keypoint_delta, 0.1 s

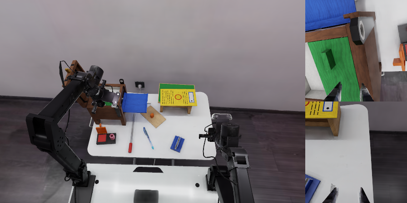R 270 778 376, 3 68 74, 100 0 -4, 22. L -259 774 537, 10 97 22, -24 24 -94, 22. Camera 1007, -2 82 57, 100 2 0

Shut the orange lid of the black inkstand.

R500500500495500500504500500 L485510469476501502505501499
